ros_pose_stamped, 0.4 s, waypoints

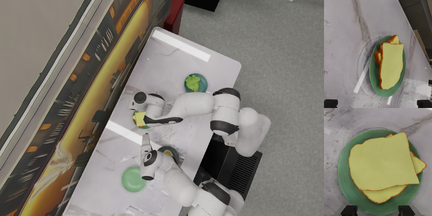R 641 -125 120, -4 12 -99, 94 34 0, 40. L 539 54 115, 34 -64 -69, 34 -60 72, 78. Camera 483 -63 1361, 4 -9 -99, -92 -40 0
right_pose: {position: {x: 0.6408, y: -0.1248, z: 0.1202}, orientation: {x: -0.574, y: -0.816, z: -0.039, w: 0.052}}
right_gripper: {position: 0.0399}
left_pose: {position: {x: 0.5387, y: 0.0536, z: 0.1151}, orientation: {x: 0.890, y: 0.230, z: 0.092, w: 0.383}}
left_gripper: {position: 0.0779}

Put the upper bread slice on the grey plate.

right_pose: {position: {x: 0.6608, y: -0.1358, z: 0.1182}, orientation: {x: -0.504, y: -0.861, z: -0.035, w: 0.063}}
right_gripper: {position: 0.0400}
left_pose: {position: {x: 0.5521, y: 0.0528, z: 0.1111}, orientation: {x: 0.882, y: 0.232, z: 0.101, w: 0.398}}
